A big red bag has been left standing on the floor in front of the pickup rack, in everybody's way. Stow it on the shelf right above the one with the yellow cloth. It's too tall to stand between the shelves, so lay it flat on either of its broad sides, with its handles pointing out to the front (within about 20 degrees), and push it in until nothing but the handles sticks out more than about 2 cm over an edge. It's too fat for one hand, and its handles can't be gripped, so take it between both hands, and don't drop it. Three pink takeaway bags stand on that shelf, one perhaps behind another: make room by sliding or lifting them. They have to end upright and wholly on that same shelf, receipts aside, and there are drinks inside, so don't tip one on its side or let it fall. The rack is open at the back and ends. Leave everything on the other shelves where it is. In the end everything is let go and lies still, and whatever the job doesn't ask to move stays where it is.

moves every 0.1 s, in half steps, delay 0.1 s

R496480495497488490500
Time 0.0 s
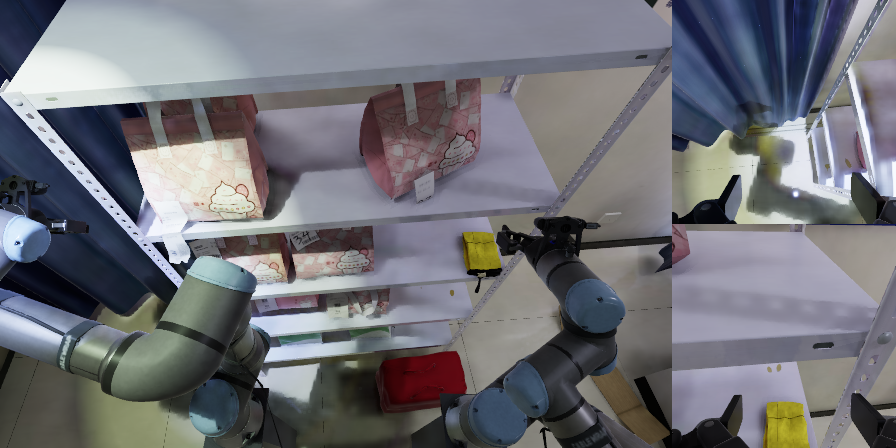C557 R601688372505553585600498495087 L324691378500588547600501499088

R493462492494476481500
R491442488493466470500
R487430488493458462500
R484424488495454461500
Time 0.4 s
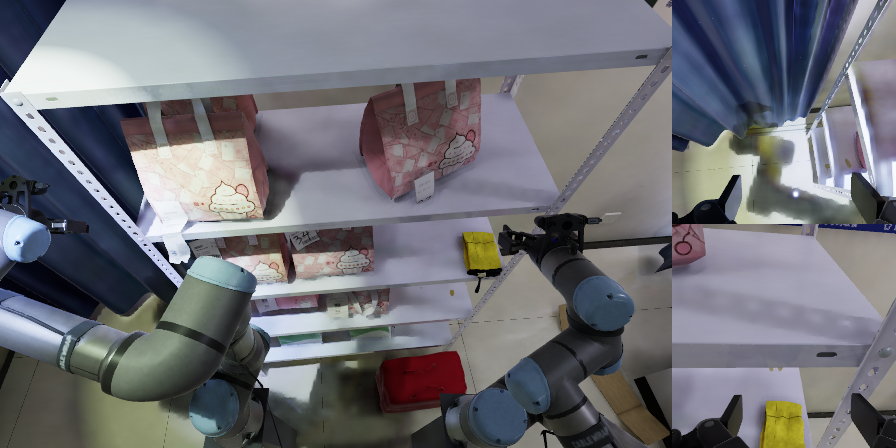C557 R601685372502554584600492503087 L324691378500588547600501499088

R482422491497452458500
R480422497497452458500
R478424503500452457500
R476426512501452456500
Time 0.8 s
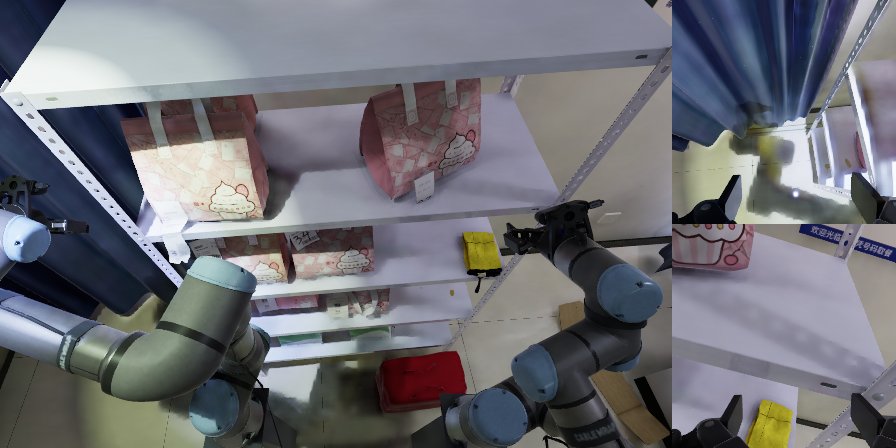C557 R598674370494556583593473525087 L324691378500588547600501499088

R475428516501452456500
R475430523503452457500
R474432528504452455500
R475434533505452456500
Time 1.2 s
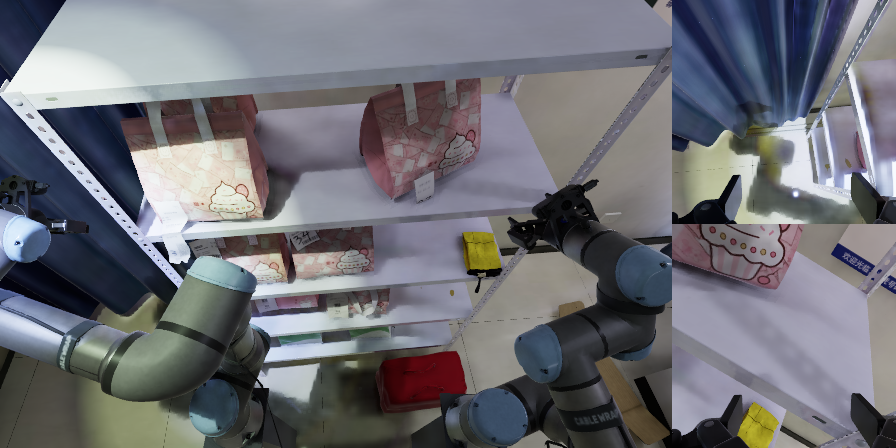C557 R595666372488557581580457543087 L324691378500588547600501499088

R475434536505452456500
R475436539505452456500
R476438542507452458500
R478440546508452456500
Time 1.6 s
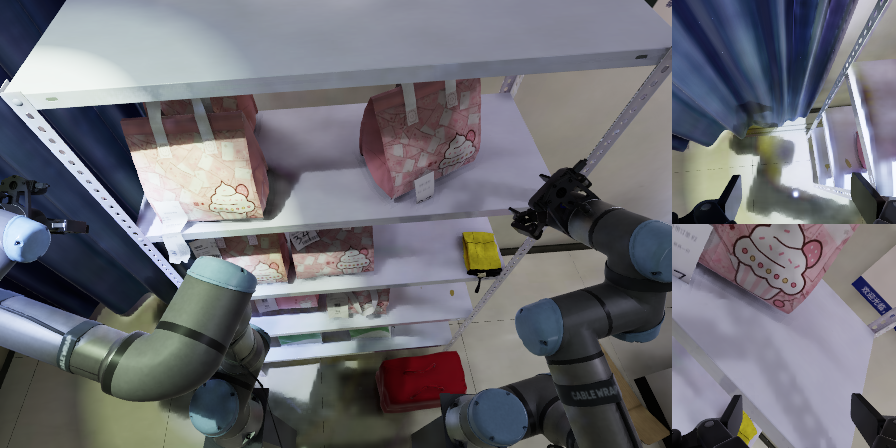C557 R592659376483558580563444554087 L324691378500588547600501499088

R479442547508450456500
R480444550510450457500
R479444551510450457500
R479448554510450460500
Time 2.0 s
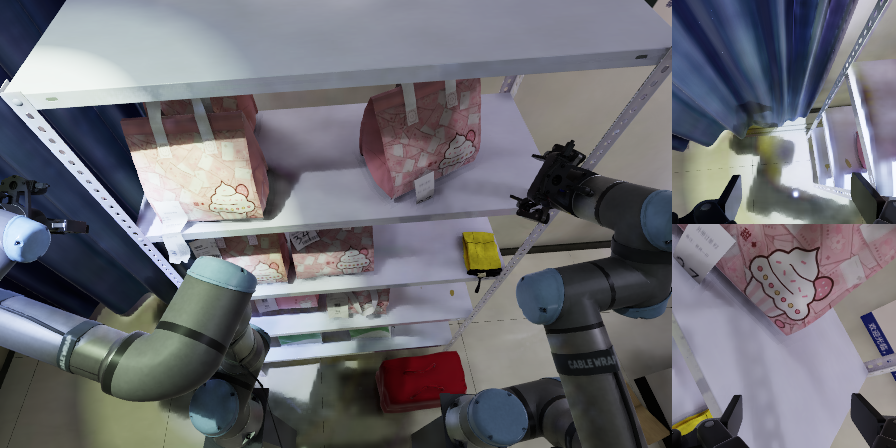C557 R589651382476559577536432563087 L324691378500588547600501499088

R481450556510450460500
R482456554511454463500
R483464550510460467500
R485468546507464470500
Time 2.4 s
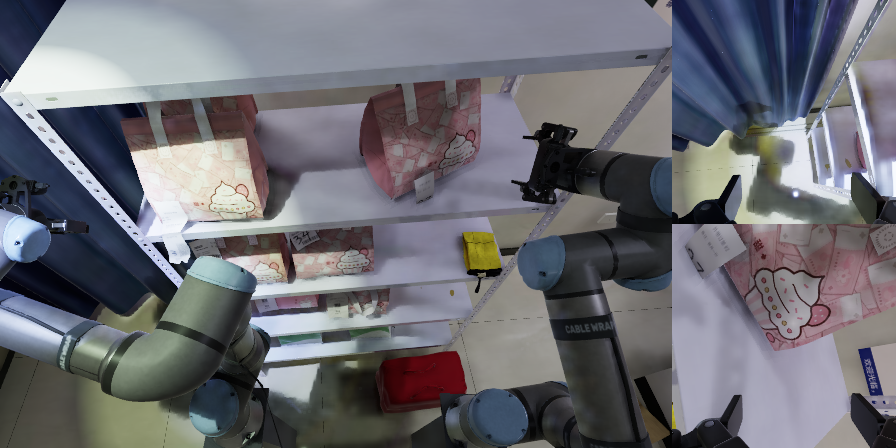C557 R587646388471560575514426565087 L324691378500588547600501499088

R488476536507472478500
R488482536506474479500
R489486537507476480500
R487486540507474480500
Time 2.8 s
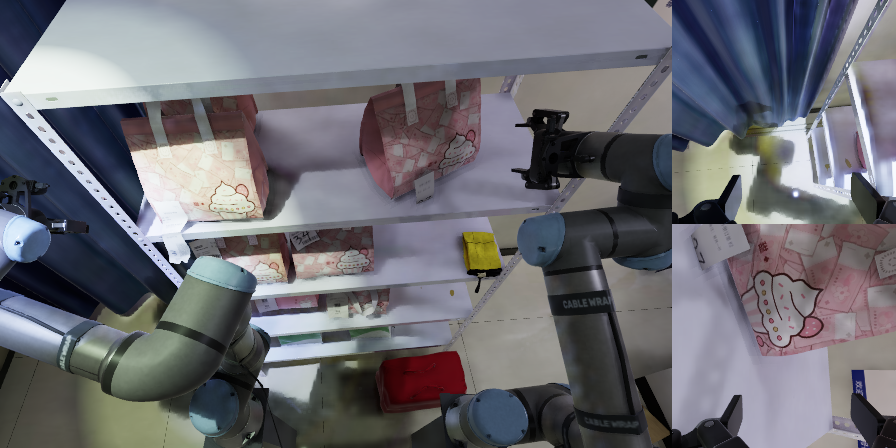C557 R585643394468561572496423563087 L324691378500588547600501499088

R488488539506476482500
R488494539505478484500
R488500539505482486500
R489506537503486490500
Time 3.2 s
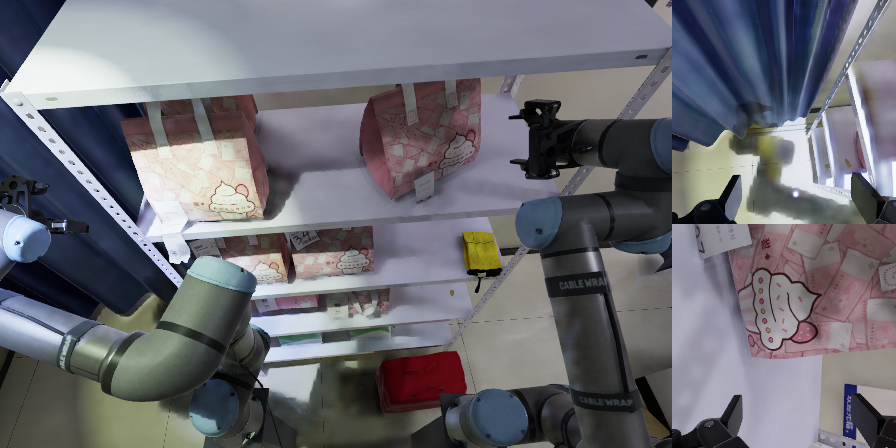C557 R584642398465562571485422561087 L324691378500588547600501499088

R491508536503488490500
R490508533503490492500
R491508531503490492500
R491506528502492494500
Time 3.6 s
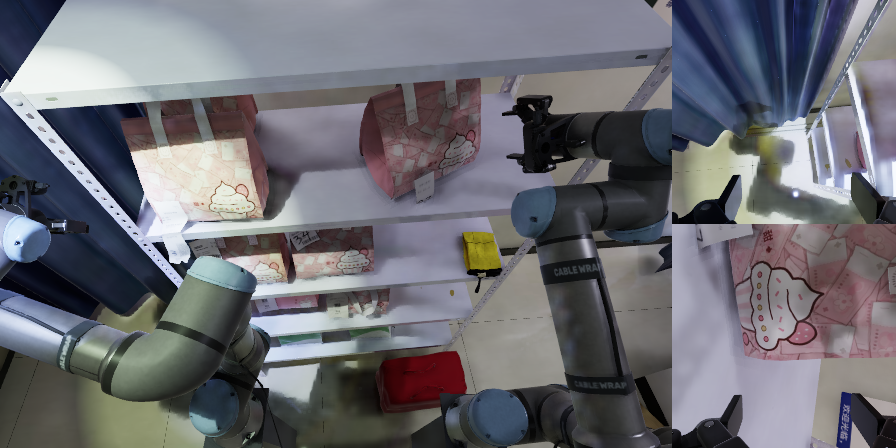C557 R582643402464562569478422559087 L324691378500588547600501499088

R491506526502492494500
R492504524501492496500
R491504521502494497500
R494504518502494497500
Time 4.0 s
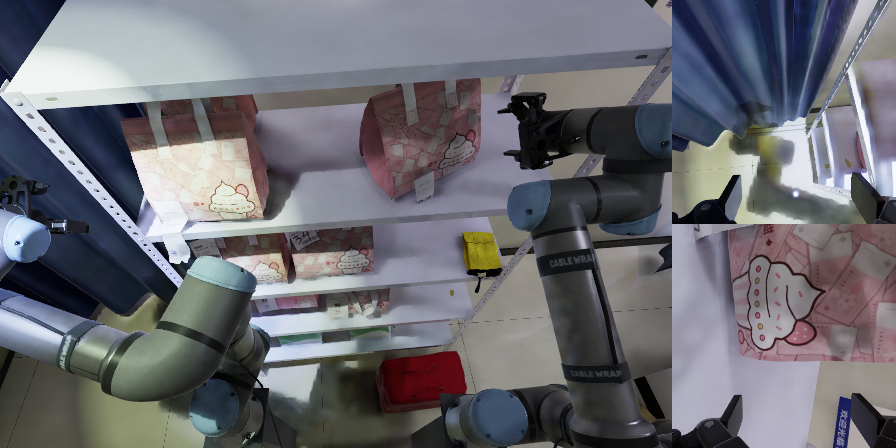C557 R581644405463563569474422558087 L324691378500588547600501499088

R495504514
R496504512
R494506511
R494506511
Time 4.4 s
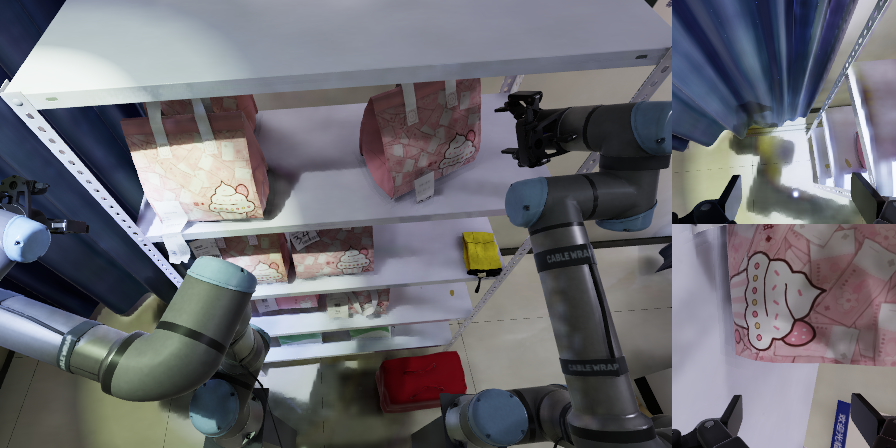C557 R581644407463563569473422557087 L324691378500588547600501499088

R494508511
R496508509
R496508509
R497508508
